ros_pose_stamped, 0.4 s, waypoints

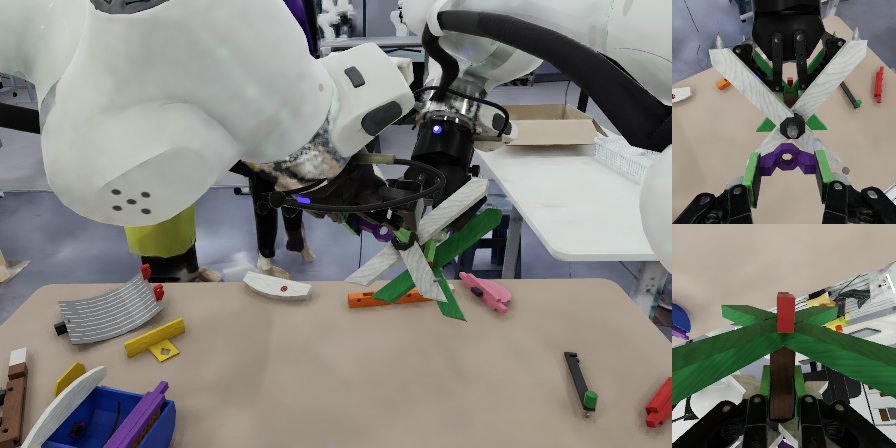R 457 -110 266, -61 26 -75, -48 -87 9, 20. L 385 -57 333, 59 -39 -71, -48 -87 8, 50. Camera -90 -28 567, 90 3 -44, 3 -100 -2
right_pose: {position: {x: 0.4567, y: -0.1101, z: 0.2661}, orientation: {x: -0.903, y: 0.246, z: 0.349, w: 0.047}}
right_gripper: {position: 0.0205}
left_pose: {position: {x: 0.3854, y: -0.0566, z: 0.3331}, orientation: {x: 0.898, y: -0.216, z: 0.360, w: 0.131}}
left_gripper: {position: 0.0497}

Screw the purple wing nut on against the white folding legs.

right_pose: {position: {x: 0.4568, y: -0.1100, z: 0.2662}, orientation: {x: -0.903, y: 0.246, z: 0.349, w: 0.047}}
right_gripper: {position: 0.0000}
left_pose: {position: {x: 0.3912, y: -0.0677, z: 0.3321}, orientation: {x: 0.894, y: -0.216, z: 0.368, w: 0.136}}
left_gripper: {position: 0.0091}
